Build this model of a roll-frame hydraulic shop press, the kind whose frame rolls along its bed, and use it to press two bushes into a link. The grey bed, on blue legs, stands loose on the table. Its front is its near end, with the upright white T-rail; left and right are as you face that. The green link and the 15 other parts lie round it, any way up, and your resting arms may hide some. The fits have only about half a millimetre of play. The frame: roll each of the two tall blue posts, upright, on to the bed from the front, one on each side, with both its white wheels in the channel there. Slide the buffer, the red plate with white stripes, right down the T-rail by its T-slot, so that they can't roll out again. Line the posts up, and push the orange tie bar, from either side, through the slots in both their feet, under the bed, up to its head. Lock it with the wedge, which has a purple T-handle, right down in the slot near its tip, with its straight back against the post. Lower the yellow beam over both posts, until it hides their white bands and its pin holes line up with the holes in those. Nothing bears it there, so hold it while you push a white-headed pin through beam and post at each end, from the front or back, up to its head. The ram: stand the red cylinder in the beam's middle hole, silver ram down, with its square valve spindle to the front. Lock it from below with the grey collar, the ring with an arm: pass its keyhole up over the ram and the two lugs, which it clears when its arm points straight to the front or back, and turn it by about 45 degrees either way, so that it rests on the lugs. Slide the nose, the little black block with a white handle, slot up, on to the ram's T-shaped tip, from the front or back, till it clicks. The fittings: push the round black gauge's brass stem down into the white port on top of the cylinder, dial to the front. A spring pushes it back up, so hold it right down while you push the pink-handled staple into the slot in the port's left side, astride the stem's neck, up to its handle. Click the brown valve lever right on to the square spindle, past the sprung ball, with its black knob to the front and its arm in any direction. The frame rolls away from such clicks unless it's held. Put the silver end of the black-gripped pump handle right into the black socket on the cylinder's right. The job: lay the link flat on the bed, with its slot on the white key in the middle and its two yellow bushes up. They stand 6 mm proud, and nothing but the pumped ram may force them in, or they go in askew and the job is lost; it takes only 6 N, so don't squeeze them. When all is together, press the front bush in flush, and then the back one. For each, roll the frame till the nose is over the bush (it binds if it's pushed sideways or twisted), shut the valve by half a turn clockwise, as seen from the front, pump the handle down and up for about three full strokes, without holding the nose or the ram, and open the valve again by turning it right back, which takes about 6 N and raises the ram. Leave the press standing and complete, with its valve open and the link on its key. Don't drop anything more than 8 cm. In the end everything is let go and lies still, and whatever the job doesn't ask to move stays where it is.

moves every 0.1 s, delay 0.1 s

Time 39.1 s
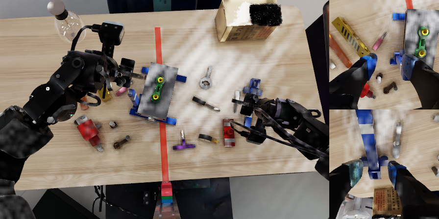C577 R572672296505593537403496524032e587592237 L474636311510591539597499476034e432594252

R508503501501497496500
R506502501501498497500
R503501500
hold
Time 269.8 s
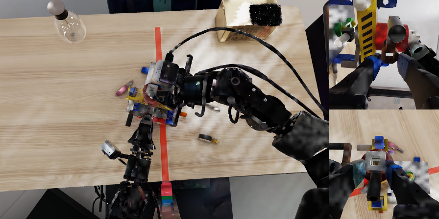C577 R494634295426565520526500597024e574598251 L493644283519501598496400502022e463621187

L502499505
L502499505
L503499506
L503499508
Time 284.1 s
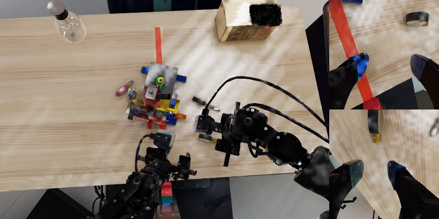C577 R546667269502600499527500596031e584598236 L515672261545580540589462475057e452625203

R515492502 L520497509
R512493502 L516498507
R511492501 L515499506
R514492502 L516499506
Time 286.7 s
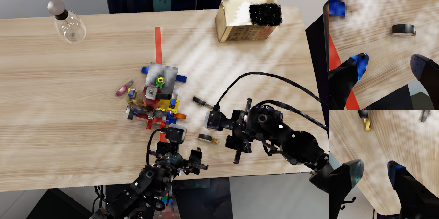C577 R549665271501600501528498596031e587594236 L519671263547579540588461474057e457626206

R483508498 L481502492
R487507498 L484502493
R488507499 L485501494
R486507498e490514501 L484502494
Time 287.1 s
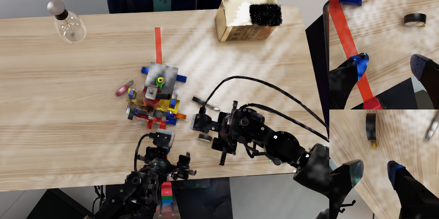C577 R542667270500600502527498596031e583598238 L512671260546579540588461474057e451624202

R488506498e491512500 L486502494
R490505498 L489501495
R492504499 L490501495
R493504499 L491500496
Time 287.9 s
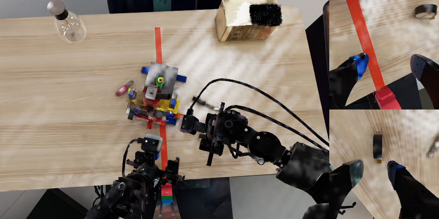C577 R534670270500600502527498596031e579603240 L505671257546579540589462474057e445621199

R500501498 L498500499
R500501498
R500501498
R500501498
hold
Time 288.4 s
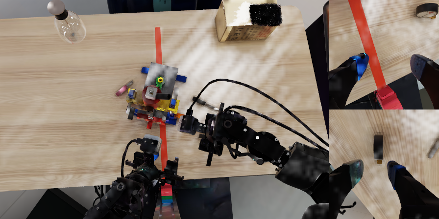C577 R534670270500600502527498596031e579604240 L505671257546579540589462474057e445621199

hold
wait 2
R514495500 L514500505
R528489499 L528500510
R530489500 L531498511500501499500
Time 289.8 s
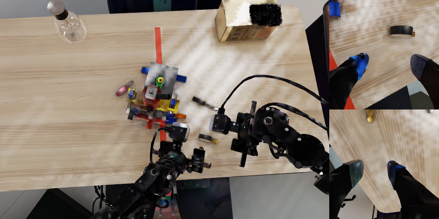C577 R556664269503600500527499596031e589592232 L524672265546580539589461474057e460627208

R508494502 L511499504
R507494502 L510499504
R508495502 L510499504
R507495503 L510498504
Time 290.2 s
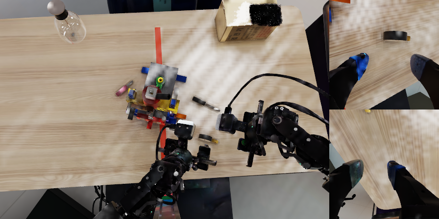C577 R558663269503600500527499596031e590590231 L527672266546580539589461474057e463627210

R507495503 L509498504
R504496503 L506498503
R502497503 L503499501
R501498503 L502499500
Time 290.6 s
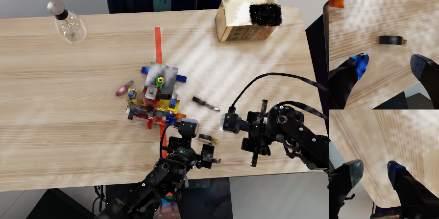C577 R560662269502600500527499596031e591589230 L529672267546579539588461474057e465627211

R500497503
R500497502
R501498502
R501499502
hold
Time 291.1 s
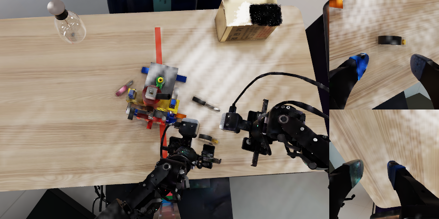C577 R560661269502600501527499596031e591589230 L529671267546579539588461474057e465627211

hold
hold
hold
R486505500 L486501495
R472511500 L472501490
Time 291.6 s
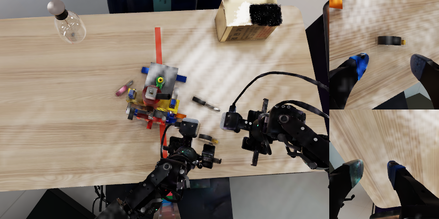C577 R559661270502600501528498596031e590590231 L529671267547579540588461473057e463627210

R470512499 L470503488
R470512498 L468504487
R472513497 L470501487
R471513497 L470502489
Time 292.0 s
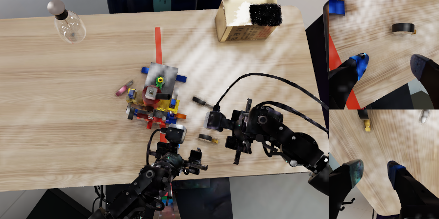C577 R547665271501600503527497596031e586596235 L518671262547579539588461473057e456626206

R483509496 L481502492
R488507497 L485502494
R489507497 L486500494
R486508497 L484501494
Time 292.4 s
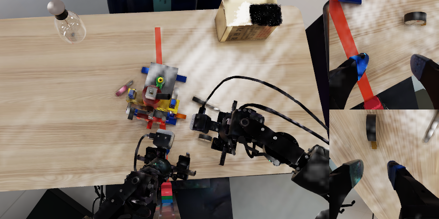C577 R541667270500600503527497596031e583600237 L512671260546579539588462473057e450624202

R489507497 L486501494
R492506497 L489501495
R493505497 L490501496
R493505497 L491500497
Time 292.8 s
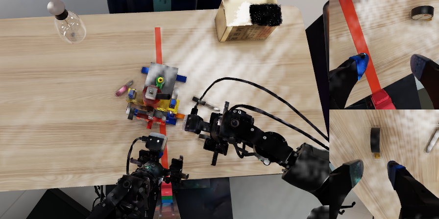C577 R537669270500600502527498596031e580602239 L508671258546580539588462473057e447622200

R493505497 L491500497e496496492
R494505497 L491500497e497496492
R497504497 L494501497
R500503497 L497501497
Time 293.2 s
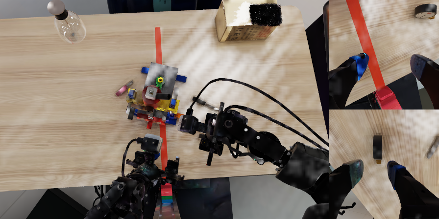C577 R534670270500600502527498596031e578604240 L505671257546579539588461474057e446621198

R501503497
R501502497
R501502497
R501502497
R500502497
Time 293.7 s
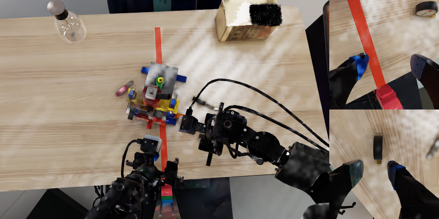C577 R534670270500600502527498596031e578604240 L505672257546580539588461474057e445621198

R500501498
hold
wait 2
R514495500 L514500506
R528489500 L528500511
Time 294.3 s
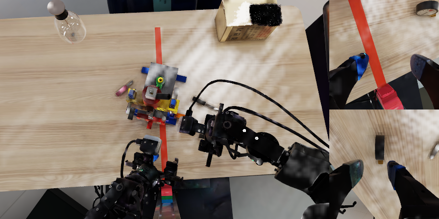C577 R536671269501600501527499596031e580603239 L505672257545580539589462474057e447622199

R530489500 L531498512
R527487502 L532496513
R526487501 L530498513
R528487502 L531497512
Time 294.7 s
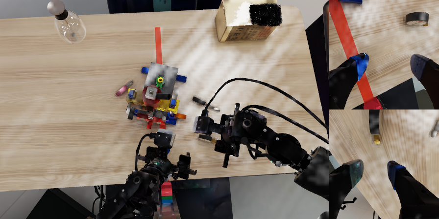C577 R546667268502600500527500596031e585598236 L515672261545580539589462474057e453625202

R517491503 L520497508
R512492503 L516498506
R511492502 L515499505
R513492503 L516498505
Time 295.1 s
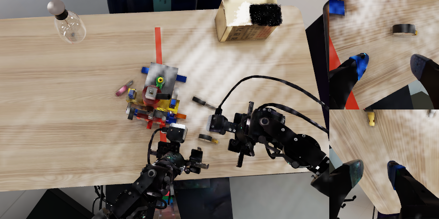C577 R554664269503600500527499596031e588593233 L522672265546580539589462474057e460627207

R511493503 L514498505
R508494503 L512499504
R508495502 L510499504
R507495503 L510499503
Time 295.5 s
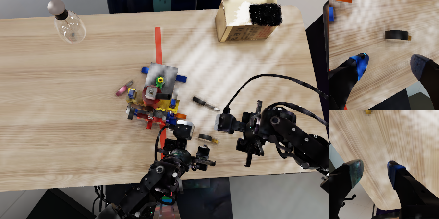C577 R557663269503600500527499596031e590591231 L526672266546580539589461474057e463627209

R507494503 L509499504
R506494503 L510498503
R504496503 L507498503e501500508
R502497503 L505498501e499500506
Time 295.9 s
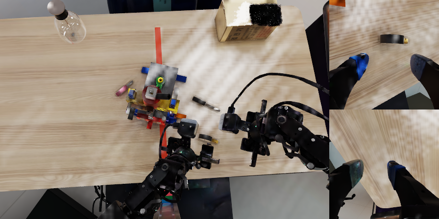C577 R560662269503600500527499596031e591589230 L529672267546580539589461474057e465627210

R500497503 L502499501
R500497503
R500498502
R500498502
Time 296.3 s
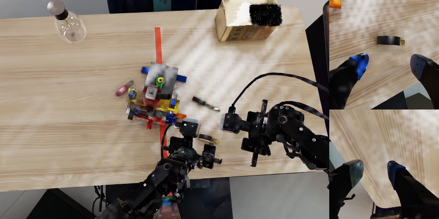C577 R560662269502600500527499596031e591589230 L530671267547579539588461474057e465627211

R500498502
hold
hold
hold
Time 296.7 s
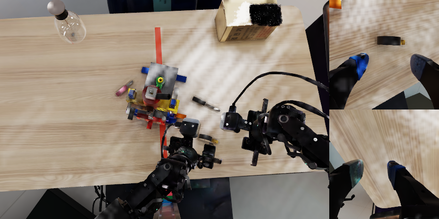C577 R560661269502600501527499596031e591589231 L530671267546579539588461474057e464627211

hold
R486506500 L485500495
R472511501 L472500490
R470512499 L471502488
R470513498 L471503487
R471513498 L472501487
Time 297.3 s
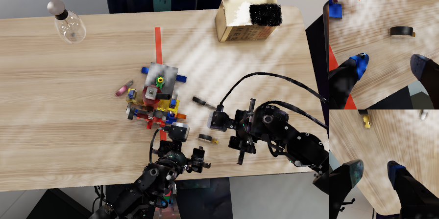C577 R551664271501600502528497596031e588594234 L521671264546579540588462473057e458626208

R469513497 L472501488
R483508497 L482501492
R488507497 L486501494
R488507498 L487500494
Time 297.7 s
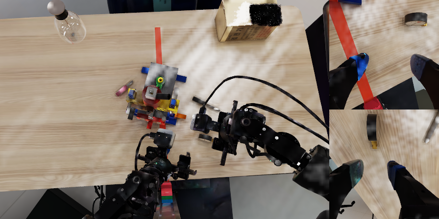C577 R542667270500600502527498596031e583599237 L513672260546580539589462473057e450624203

R486508497 L486500494
R488507497 L489500494
R492506497 L491500496e496496491
R492505497 L492500496e497496491
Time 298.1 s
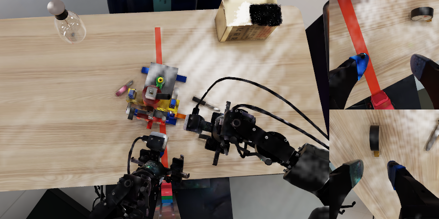C577 R538669270500600502527498596031e581602239 L508671259546579539588462473057e447623201

R493505497 L492500496
R493505497 L493500495
R493505497 L493500496
R496504497 L496500497
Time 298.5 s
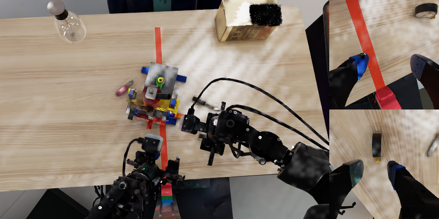C577 R535670270500600502527498596031e579603239 L506672257546580539589462474057e446622198

R498503497 L498499499
R500503497
R500503497
R500503497
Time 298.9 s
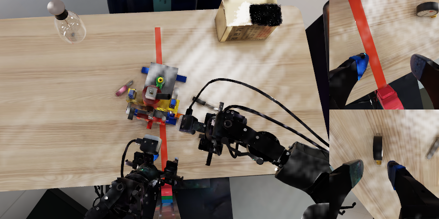C577 R534670270500600502527498596031e578604240 L505672257546580539589462474057e445621198

R500502497
R500501498
hold
hold
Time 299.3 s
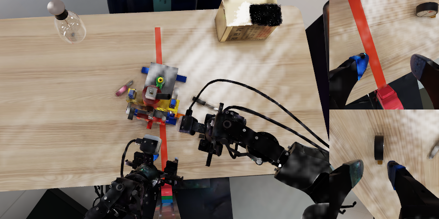C577 R534671269501600502527498596031e578604240 L505671257546579540589462474057e445621198

hold
R500511500499500500500
R500519500
R500519499497499500500
R499516499
R499513501
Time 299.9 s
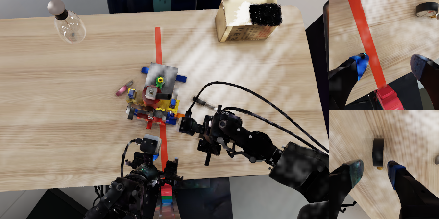C577 R535677270502600500527500596031e576606240 L505671257546579540589462474057e445621198

R499511500e494509495
R499508499e495508495
R498507499
R499507500
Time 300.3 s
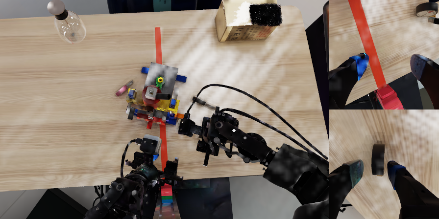C577 R535681269502600499526501597031e574609239 L505671257546579540589462474057e445621198

R499507501
R499508500
R499506500
R499503500
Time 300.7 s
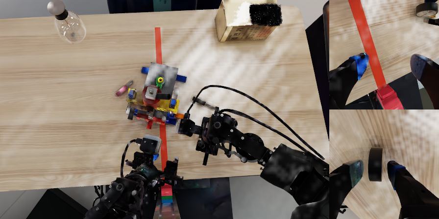C577 R535683270502600499527500596031e573609239 L505671257546579540589462474057e445621198

hold
R499500500500500501470
R499500500500500501470
R499500500500500501484
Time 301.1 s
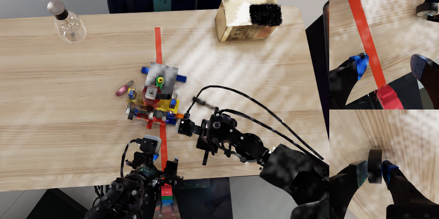C577 R535684270502600499527500596016e573610239 L505671257546579540589462474057e445621198

R499500500499500501488
R500500500500500501488
R500500501500500500488
hold
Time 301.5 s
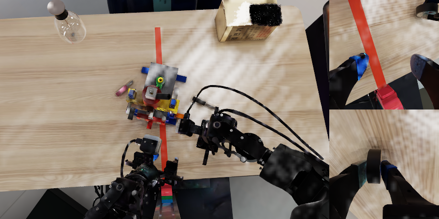C577 R535684270502600499526501596014e573609239 L505671257546579540589462474057e444621198

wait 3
R500488501500500502490 L488494506503505501472
R501476502501501503490 L477487513506509502472
R503470504502500503490 L468484518508509504483
R503465509504501507490 L467487521508509504500
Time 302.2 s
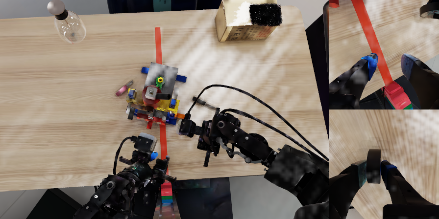C577 R534680268498600497527503596014e575608238 L500668259549578538586463465031e440619199

R502461509505501510490 L467492522508509504500
R503460509506501511490 L465495523508509505500
R498460508506501512490 L465498524507508505500
R496460507506501512490 L465501525506507505500
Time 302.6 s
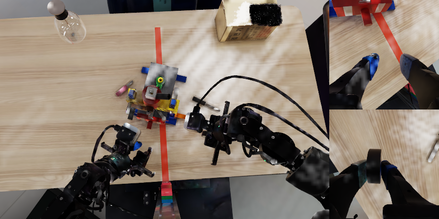C577 R534666270484599502528503596014e583601235 L488665265551577539582471450029e431614203

R495461506506501511490 L466503526506507505500
R492462505506501511490 L467505527506506505500
R489462505506500512490 L468506529506506505500
R488462505506500512490 L470506529506506505500
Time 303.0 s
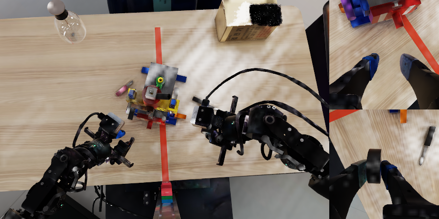C577 R530652272466594507530503595014e588595232 L476667273551577538577479440029e426611208

R487463506506500511490 L471507530506505505500
R484465506506500511490 L472509531505505504500
R483466506506500511490 L473510531505504504500
R482468507506500512490 L478510533505504505500
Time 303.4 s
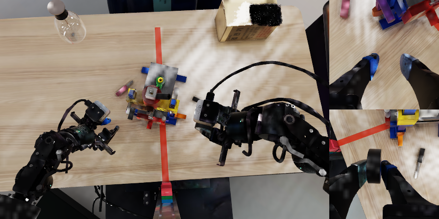C577 R523638273451586512529504596014e590591231 L464670283549578539573488432029e425611215

R481469509506500512490 L483510535505505504500
R480470509506500511490 L486509536505504503500
R477471512507500512490 L498503539506503504500
R474472514507499514490 L511499540506503505500e513498534
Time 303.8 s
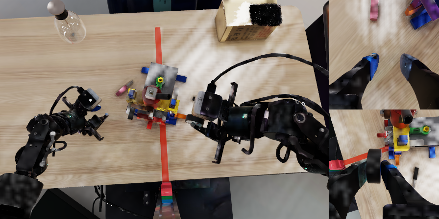C577 R516627276437576517530503595014e590591231 L455675294546580540569497428029e428612224

R476477514506499513490 L519495537506503503500e513496532
R476480518506499512490 L510495523504502502500
R475483523506499513490 L504495511
R477484522505499512490 L501498504
